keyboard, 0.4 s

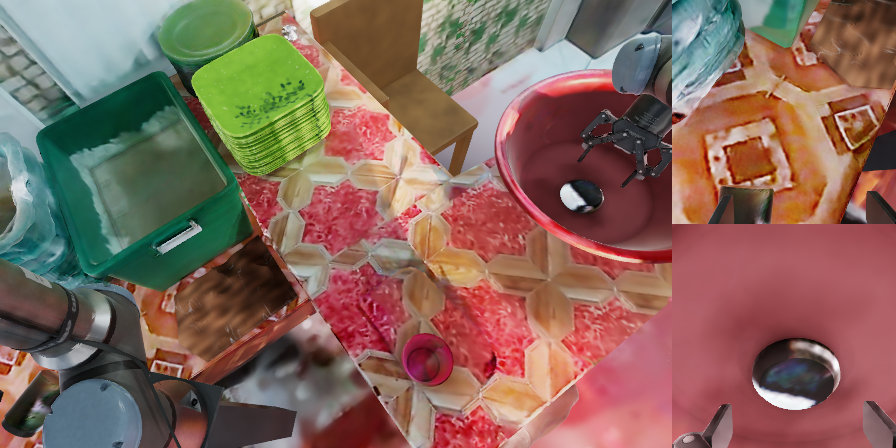R 462 702 440, -33 89 -31, 69 0 -72, 87. L -719 700 55, 23 91 33, 89 -7 -44, 87. Camera 964, -9 89 45, 99 10 0

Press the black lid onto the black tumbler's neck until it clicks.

L> a63 f67 s58 i6 e2 l1
